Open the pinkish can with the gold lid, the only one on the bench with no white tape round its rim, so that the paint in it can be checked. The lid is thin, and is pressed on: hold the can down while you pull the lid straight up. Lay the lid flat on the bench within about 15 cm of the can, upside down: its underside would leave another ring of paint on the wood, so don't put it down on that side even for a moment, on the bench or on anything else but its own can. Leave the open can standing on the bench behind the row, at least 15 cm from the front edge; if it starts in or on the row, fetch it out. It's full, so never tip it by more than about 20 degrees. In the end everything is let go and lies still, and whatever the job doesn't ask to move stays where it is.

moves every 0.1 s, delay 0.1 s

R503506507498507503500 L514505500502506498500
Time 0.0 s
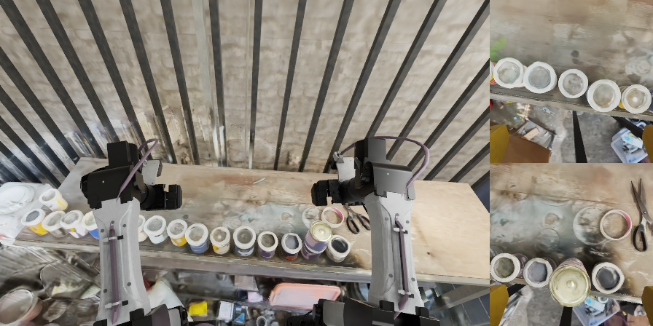C546 R566639356491589544600507507094 L441638349497589545600500506094

R506512514496514505500 L529510500505513496500
R506512514496514505500 L529508500505513495500
R507514516496518506500 L535505498507516494500
R508514518496521507500 L540506500509519493500
R507511515497518506500 L536505498507517494500
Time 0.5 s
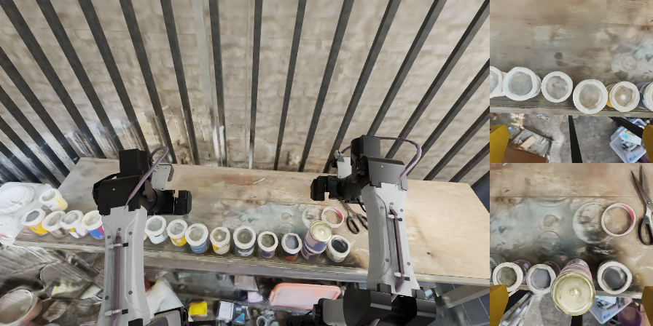C546 R567645361491591540599513492094 L451644350508587549600496491094

R508513516496520506500 L538505497507518494500
R509512518496522507500 L541506499509519493500
R508509516497519506500 L535505498507516494500
R509509519498520506500 L536506497506517493500
R510505521500522505500 L540506498508519493500
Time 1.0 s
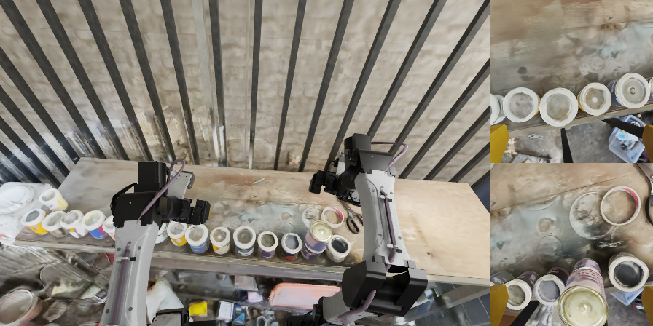C546 R569653366491594532593519470094 L464648350524582552596490472094

R509502519500519504500 L535505497507517494500
R510503520499521505500 L537505495507518493500
R512503523500522505500 L540506497508519493500
R511501519500519504500 L534505496506517494500
R511504520499521505500 L536506494506517493500
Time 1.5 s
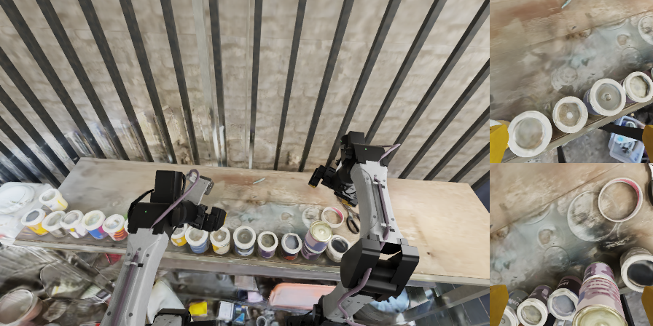C546 R572659372491596527583522448094 L478653350540576551587487452094

R512504523499523505500 L540506496508519493500
R511502519500520504500 L534505494506517494500
R511505519499521505500 L535506493505518493500
R511505521499522505500 L539507495507519493500
R510503519499519505500 L534506494506517494500
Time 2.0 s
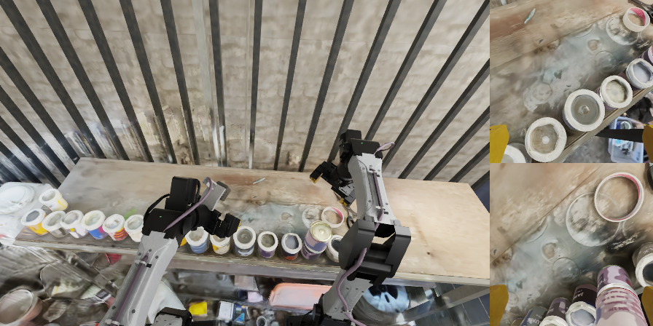C546 R575664378491597524568523430094 L491656350555567549574487434094

R510506519498520506500 L535509493504518494500
R510506521498522506500 L539510495506519493500
R509503519499519505500 L533510494504517494500
R508506519498520506500 L534512492503518494500
R509507521498522507500 L538510494506520493500
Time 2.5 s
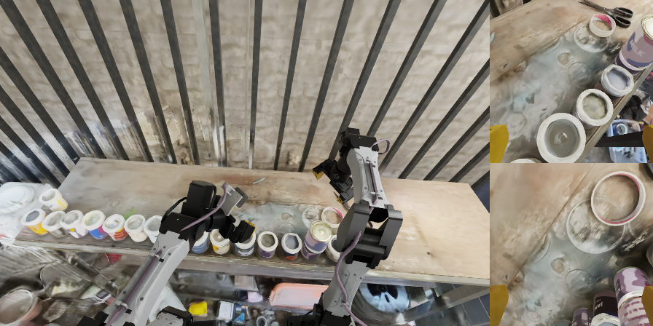C546 R578670384491598518550520416094 L503661350568560541560487421094

R508504520500519506500 L533509493505518494500
R507508520498520507500 L533512490504518495500
R507508521498522507500 L538510492506520494500
R507505520499519506500 L532508492504517495500
R504502512500513504500 L533512491504518495500
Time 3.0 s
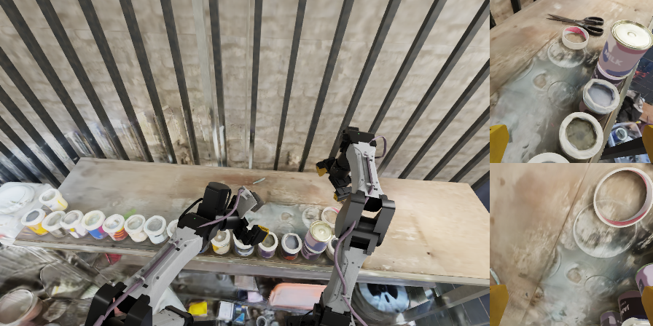C546 R580676390488598514528517405094 L517666349580553529541490409094

R502496508502508502500 L537510492506520493500
R502492506503505501500 L531509491505518494500
R502493506503504501500 L531512490504519495500
R502493506503503501500 L536509491506520493500
R502494505503503501500 L531507491505518494500
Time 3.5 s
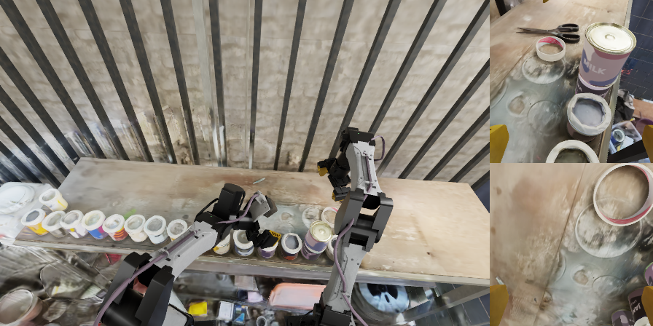C546 R581676391487598515522517404094 L529672349587546516521494402094

R502496504 L531505493505517494500
R501498502 L532499496508516492500
R501498502 L533499497508515492500
L526502496506512494500
L521500498505509495500
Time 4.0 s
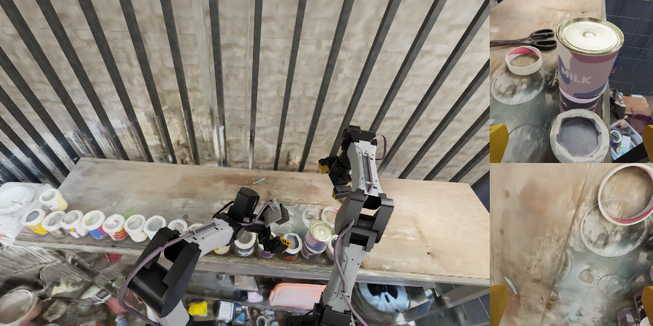C546 R581674392487598517520519404094 L539679347591542503505497400094

L518498499504507496500
L516497500504505496500
L514495500504505496500
L513496500503504497500
L512497500503504497500
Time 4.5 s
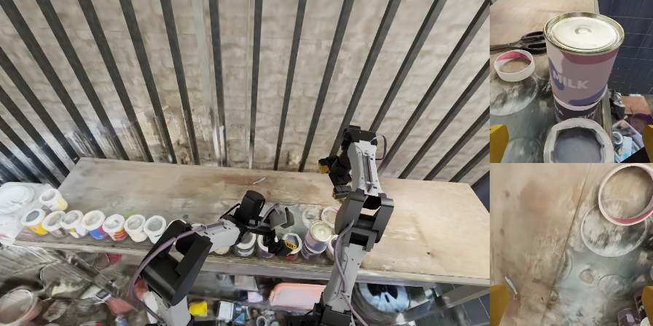C546 R581674392487598517520519404094 L543683346591541501501498400094

L513496501503504497500
L512496501503503497500
L511493502503503497500
L508492502503503497500
L507491503502502497500
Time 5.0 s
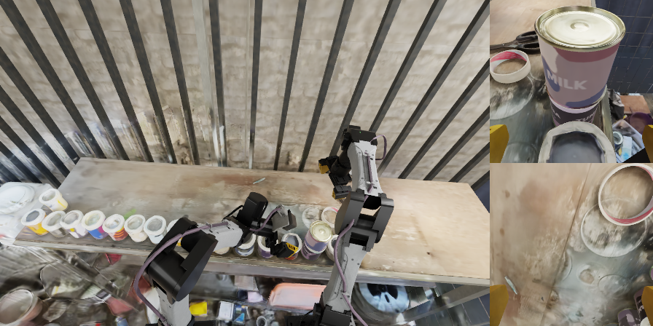C546 R581674392487598517520519404094 L545684346592540499500499400094

L507491502502502497500
L507490502502502497500
L507491502502502497500
L506492501502502498500
L504495500
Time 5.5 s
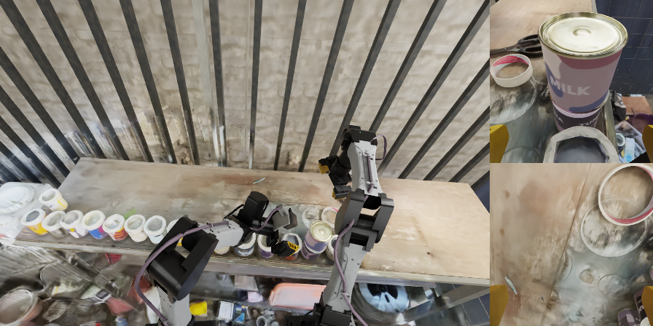C546 R581674392487598517520519404094 L546683347592539500499501400094

L502497499
hold
hold
hold
hold
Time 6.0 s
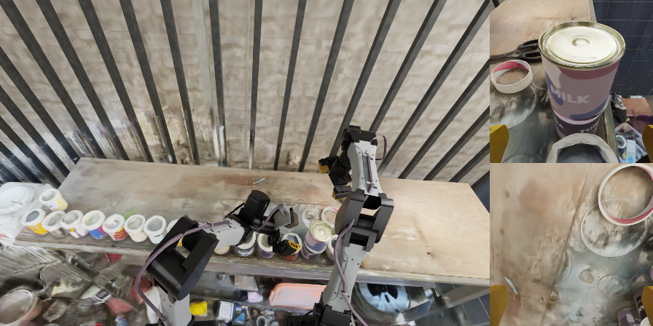C546 R581674392487598517520519404094 L547682346593538499498501400094

hold
L513501498500500496500
L526501496500500493500
L522504495497500495500
L519506497495498497500
L518501502497496496500
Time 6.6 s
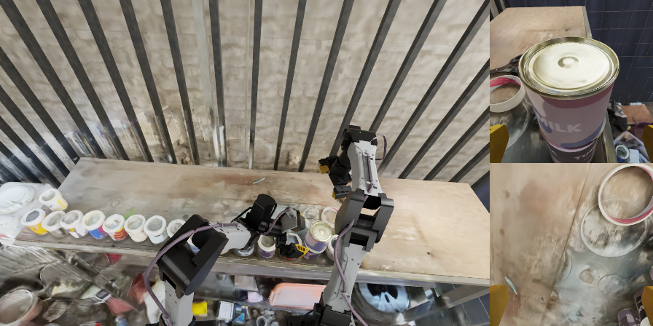C546 R581674392487598517520519404094 L554682344595531496495503400094

L519500502498496496500
L517502502497496498500
L514501505498496499500
L512500506499496499500
L509499506500496499500
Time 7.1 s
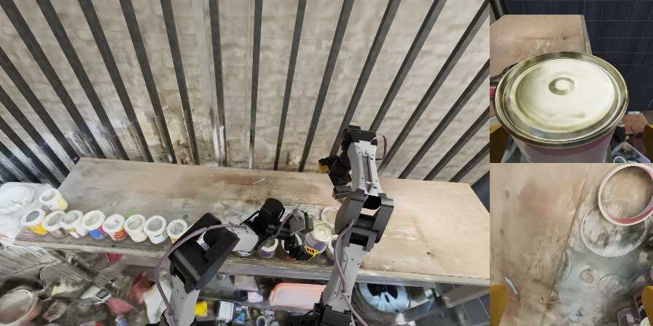C546 R581674392487598517520519404094 L562683343596527495494501400094

L508499506500496499500
L508499506500496500500
L509499506500496500500
L508499505500496500500
L505501505500496500466
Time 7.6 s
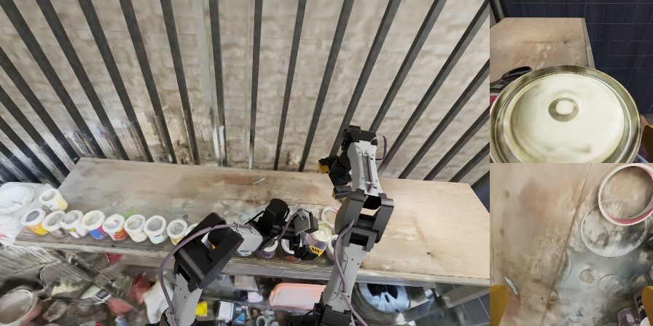C546 R581674392487598517520519404094 L565682343596526495495501400094

L502501506500496500466
L501501506500496500484
L501500506501497500487
L500500506501497500487
L500500506501497500487
L500500505501497500490
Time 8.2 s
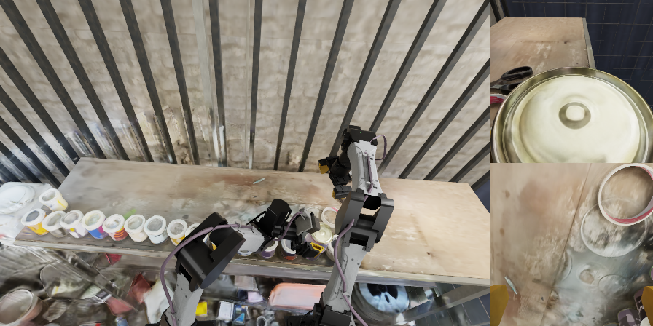C546 R581674392487598517520519404094 L566682343596526496496500400074

L500500504
L500500503
hold
hold
hold
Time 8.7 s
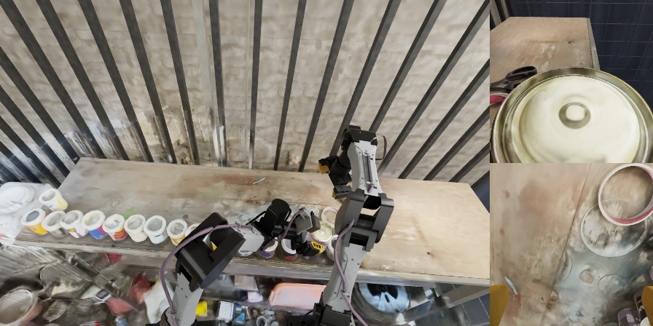C546 R581674392487598517520519404094 L566682344596526498498501400074

L500486500
L500470500
L500468500
L499456502502500498490
L499447504503501496490
L498446516504501495490
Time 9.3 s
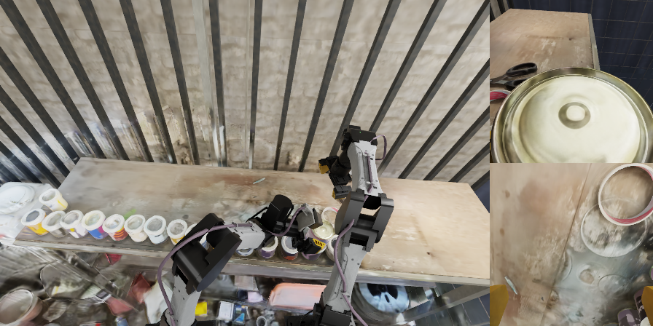C546 R581674392487598517520519404094 L566678345595531498499496400074

L497450526505501494490
L493468535504502495490
L490484539504502496490
L491500533502503499490
L491514529500504500490
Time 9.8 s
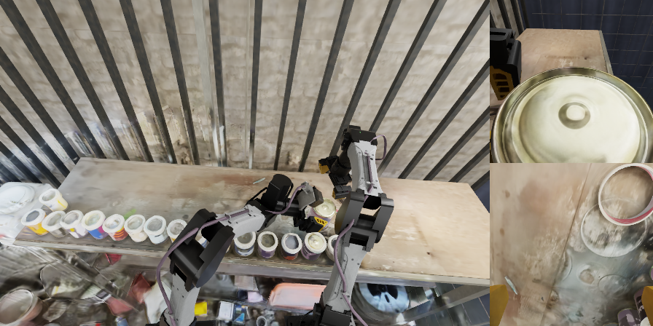C546 R581674392487598517520519404094 L566668360596527502502500400074

L490515529501505499490
L489514530501505498490
L488515531501504498490
L488516531501504498490
L488516530501505499490
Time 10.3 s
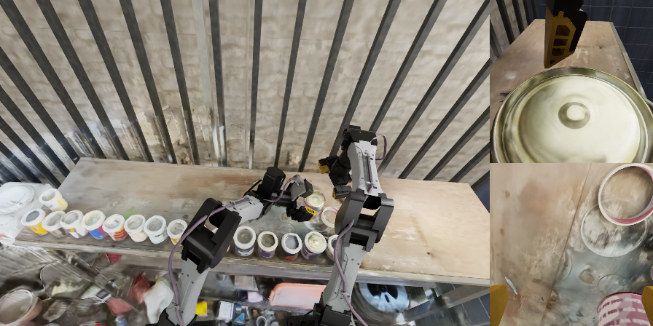C546 R581674392487598517520519404094 L563677374596527501502500400074

L487517530501505499490
L487517531502505498490
L488515528502504497490
L489518526501504498490
L489520525501504498490
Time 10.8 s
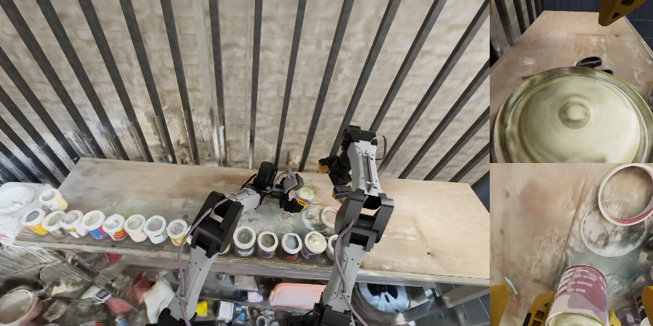C546 R581674392487598517520519404094 L560687388596528501501500400074

L490521519501504498490
L491522512501504498490
R486507502497503500500 L493520504500504498490
R473513504494506500500 L495517501501504498490
R471514504493507500500 L495510500501504497490
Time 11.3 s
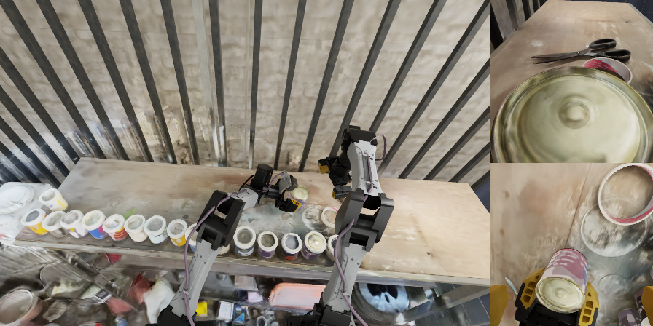C546 R579676392487598516518518403094 L558699393596528500501499400074

R464516504491508500500 L495510500502504497490
R465515503491511499500 L495512500502503497490
R471511503493510499500 L495510500501503498490
R473513502493510498500 L494506499500503499490
R477513501494509498500 L494500499500503499490
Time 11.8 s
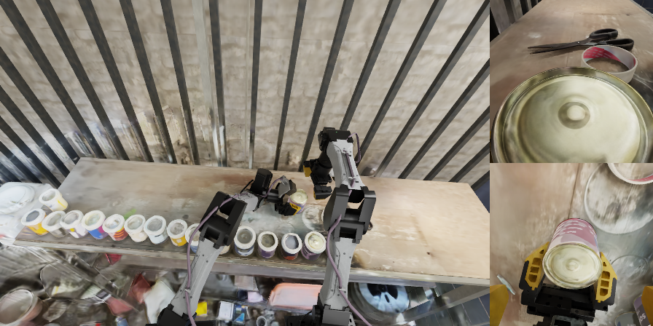C546 R565682394486599507511508401094 L559704393596527500500501400074

R478513501495508498500 L494500499
R483510500496506498500 L494500499
R487509499497504498500 L494500500
R490509499498503498500 L495500500
R490510499498502498500 L497500500
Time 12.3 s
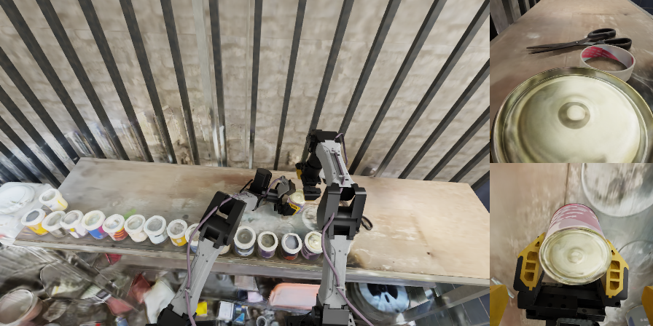C546 R559685395486599505505505400094 L558704393596527498498501400074

R490512496497502498500
R490514495496501498500
R491515494495501498500
R491514495496501498500
R492514494496501498500
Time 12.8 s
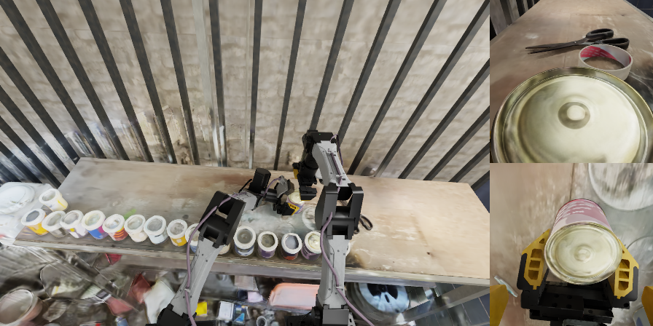C546 R556687396486599505504506400094 L557704393596526497497501400074

R494512493496501498500
R496510493496501498500
R497508494496501498500
R497508494496500498500
R497507494497500498500
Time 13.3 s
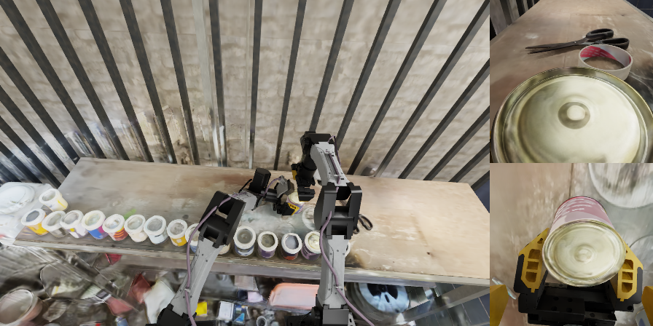C546 R556689396487599504503505400094 L557704393596526497497501400074

R497506494497500498500
R499504496
hold
hold
hold
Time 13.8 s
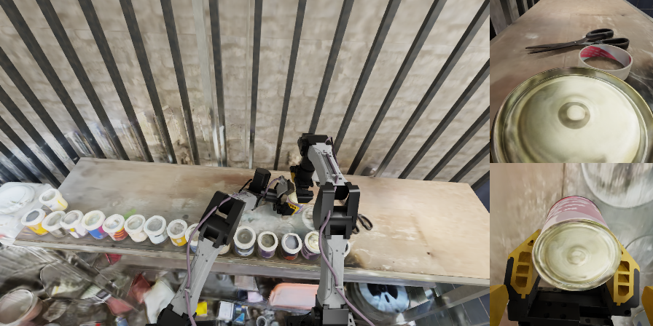C546 R555691394488599502503502400094 L557704393596526497497501400074

hold
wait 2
R501506500 L500503500
R502511500501500500500 L500505500
R503511499 L500506500
R504506499502500500500 L500506500
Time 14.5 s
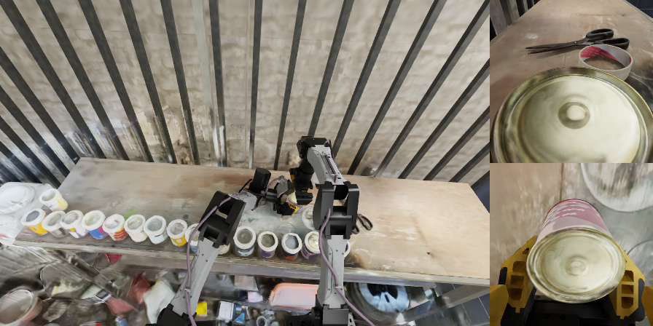C546 R555696394489599500503501400094 L557704393596526497497501400074

R505502501504500500500 L499506500
R505499500504500500500 L499506500
R505495500504500500500 L499506500
R504496500503500500500 L499506500
R503495500503499500500 L500506500
